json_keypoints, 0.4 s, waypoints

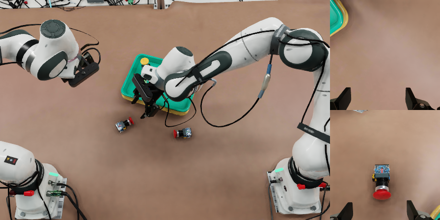R 277 115 87, -31 58 -76, 87 49 2, 80. L 384 339 223, 19 9 -98, -63 78 -5, 79. Camera -242 -20 1168, 43 1 -90, -2 -100 -2
{"right": {"points": [314.6, 46.0, 177.4, 233.6, 90.4, 85.9, 320.5, 139.9, 87.6]}, "left": {"points": [360.5, 328.2, 340.0, 352.5, 377.5, 220.1, 414.9, 300.2, 225.4]}}

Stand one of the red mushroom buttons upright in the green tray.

{"right": {"points": [270.3, 125.3, 107.9, 187.2, 168.3, 17.8, 273.0, 218.7, 17.7]}, "left": {"points": [360.4, 328.3, 340.0, 352.3, 377.7, 220.0, 415.1, 299.9, 225.6]}}
